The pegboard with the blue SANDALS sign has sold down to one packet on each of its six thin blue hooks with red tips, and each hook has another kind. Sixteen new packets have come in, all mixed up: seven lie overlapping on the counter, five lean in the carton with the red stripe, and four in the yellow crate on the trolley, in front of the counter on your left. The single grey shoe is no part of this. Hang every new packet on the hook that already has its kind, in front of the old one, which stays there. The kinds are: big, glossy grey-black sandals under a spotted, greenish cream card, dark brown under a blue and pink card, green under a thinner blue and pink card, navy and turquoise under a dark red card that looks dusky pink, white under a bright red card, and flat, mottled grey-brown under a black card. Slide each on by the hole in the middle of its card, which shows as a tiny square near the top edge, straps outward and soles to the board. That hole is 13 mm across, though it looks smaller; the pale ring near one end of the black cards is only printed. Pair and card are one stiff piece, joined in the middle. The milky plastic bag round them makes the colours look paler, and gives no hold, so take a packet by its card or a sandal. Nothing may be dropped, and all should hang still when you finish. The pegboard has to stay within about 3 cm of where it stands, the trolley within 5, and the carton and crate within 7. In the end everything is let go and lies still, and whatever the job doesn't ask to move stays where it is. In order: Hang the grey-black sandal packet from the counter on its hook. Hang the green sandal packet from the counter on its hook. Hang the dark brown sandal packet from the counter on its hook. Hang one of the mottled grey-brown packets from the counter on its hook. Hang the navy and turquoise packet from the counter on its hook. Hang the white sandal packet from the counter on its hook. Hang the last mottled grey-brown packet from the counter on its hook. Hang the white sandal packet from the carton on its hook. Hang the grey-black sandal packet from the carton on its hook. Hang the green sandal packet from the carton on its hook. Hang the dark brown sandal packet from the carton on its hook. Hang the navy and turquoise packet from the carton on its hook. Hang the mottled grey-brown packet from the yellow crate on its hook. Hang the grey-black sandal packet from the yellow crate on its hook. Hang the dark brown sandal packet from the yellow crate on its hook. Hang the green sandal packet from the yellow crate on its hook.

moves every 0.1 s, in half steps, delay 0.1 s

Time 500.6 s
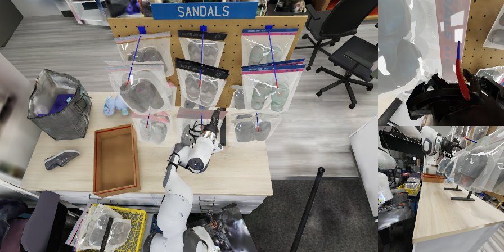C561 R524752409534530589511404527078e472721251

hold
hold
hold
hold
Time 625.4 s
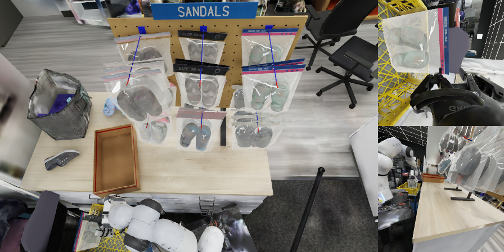C561 R309877296406533502467406501056e434762276

R500514508509504502500
R502516508508504500500
R504516507508502500500
R504512507508502498500e498504501
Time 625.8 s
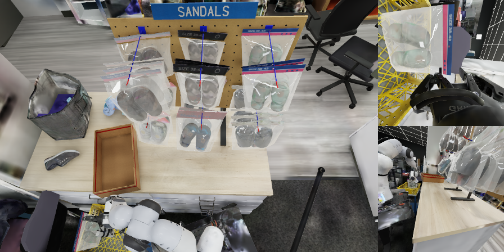C561 R308880296405531504468405498056e432765276

R505504509506502498500e500500500
R507498508
R507496508
R509494508
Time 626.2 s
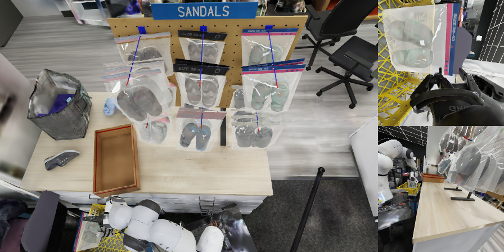C561 R308882296405531504469405495056e432767276

R509496508
R510496505
R509496503
R509496502
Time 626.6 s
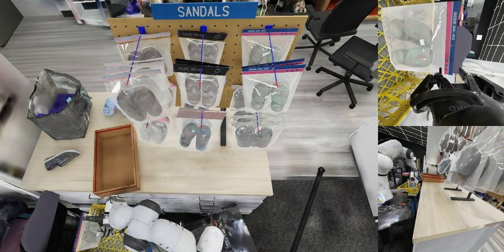C561 R308882297405531505469405495056e432767276

R508496500
R508496500
R508496500
R506494500
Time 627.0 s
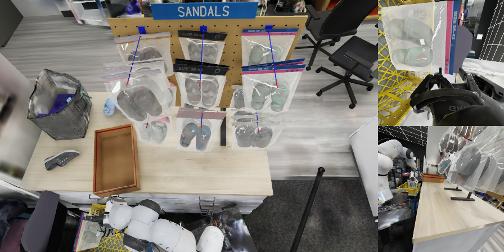C561 R308882297405531505468405495056e432766276

R504496499
R502496499
hold
hold
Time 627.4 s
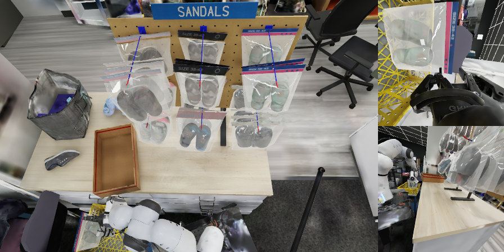C561 R309881297405532505468405495056e432765276

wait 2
R490504501499500498500
R482506501498500494500
R461512503497498490500
R443516505497498489500
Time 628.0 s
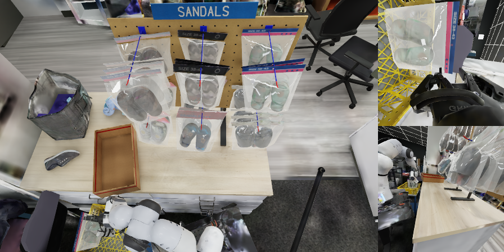C561 R309881297406534506466406495056e432765276

R429520500495496491500
R428530497494494493500
R434536495494494495500
R449538497495496497500
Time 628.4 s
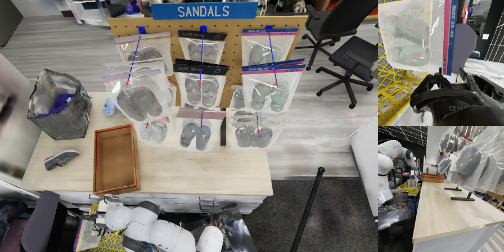C561 R303880298408538505461408495056e430768275

R456536499
R460532498
R461528497
R461526497e488554508
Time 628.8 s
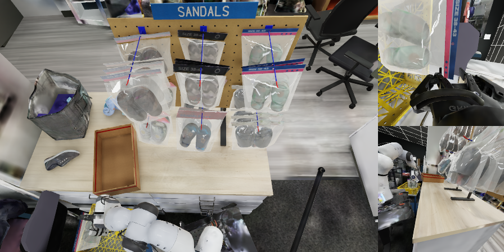C561 R298883298408539505461408495056e428774274

R465524496e490550509
R468524497
R469522501
R474520504496498501460
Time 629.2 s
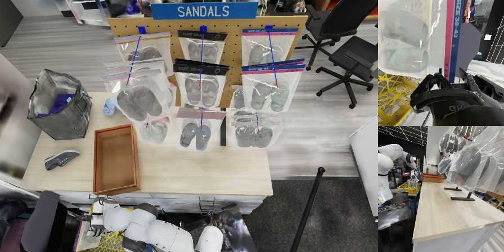C561 R295884297408540504460408495056e427777274

R480518504496498501460
R484518503496498499460
R486516502496498499460
R486514502494500502465
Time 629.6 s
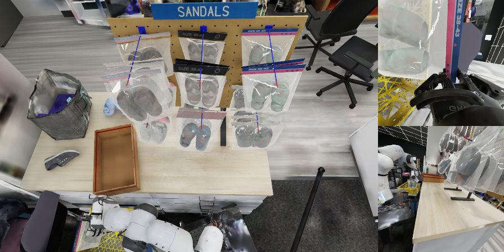C561 R294885298408540504460409495035e427779274

R488512502494500502465
R488512502496500501465
R490510501
R494508500
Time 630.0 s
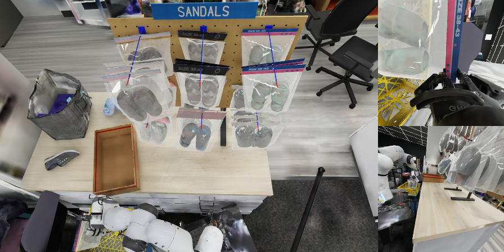C561 R293886298408540503460408496035e426781275

R498506499
R499504498
hold
hold
